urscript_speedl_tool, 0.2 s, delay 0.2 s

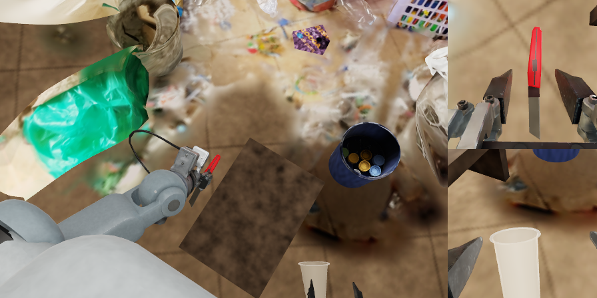R 265 1061 -16, 5 63 78, 100 -1 -6, 101. L -60 1093 276, 22 89 40, 89 -1 -46, 43. Camera 1187, 0 96 29, 100 0 0

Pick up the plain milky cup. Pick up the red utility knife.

speedl(in_tool([-0.060, -0.021, -0.019, 0.09, -0.04, -0.03]), a=5) # right
rq_move(0) # right
speedl(in_tool([-0.001, 0.003, -0.001, 0.00, 0.00, 0.01]), a=5) # left
rq_move(148) # left
